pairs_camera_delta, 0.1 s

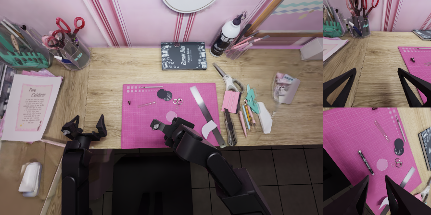R 43 74 518, -20 -18 96, 45 -89 -8, 38. L -299 43 547, -3 -82 57, 100 -3 1, 99. Camera 613, 2 -19 -98

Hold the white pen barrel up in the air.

R: position x=-14 y=+6 z=+8 rotation rx=-5.6 ry=+4.2 rz=-7.5 grip=-1
